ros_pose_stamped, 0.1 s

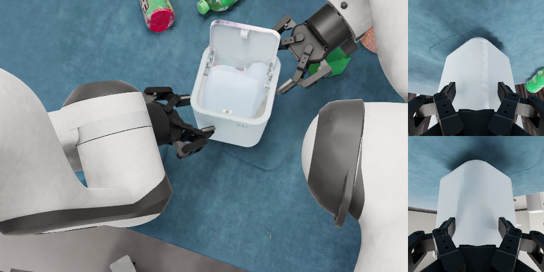R 543 -57 145, -66 59 -47, -66 -75 -2, 63. L 421 51 141, 59 -50 -63, 66 75 1, 63. Camera 125 -51 860, 34 10 -93, 29 -96 0
right_pose: {position: {x: 0.5425, y: -0.0567, z: 0.1454}, orientation: {x: -0.804, y: 0.297, z: 0.479, w: 0.191}}
right_gripper: {position: 0.0628}
left_pose: {position: {x: 0.4207, y: 0.0513, z: 0.1406}, orientation: {x: 0.318, y: 0.845, z: -0.147, w: 0.404}}
left_gripper: {position: 0.0628}

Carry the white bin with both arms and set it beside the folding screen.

right_pose: {position: {x: 0.5395, y: -0.0565, z: 0.1512}, orientation: {x: -0.799, y: 0.298, z: 0.490, w: 0.183}}
right_gripper: {position: 0.0629}
left_pose: {position: {x: 0.4246, y: 0.0471, z: 0.1533}, orientation: {x: 0.311, y: 0.843, z: -0.153, w: 0.412}}
